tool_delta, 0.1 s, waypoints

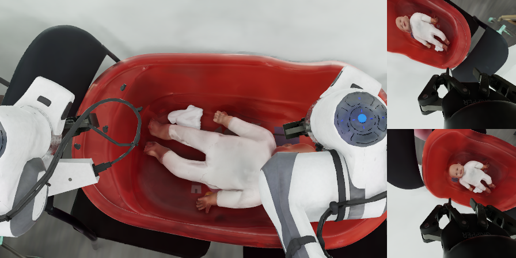R 234 901 346, 8 94 34, -97 15 -19, 60. L -235 900 335, 9 92 39, -96 19 -21, 73. Camera 1352, 0 94 35, 100 0 0

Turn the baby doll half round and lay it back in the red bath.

R442533567500510483501 L519449568501506482499
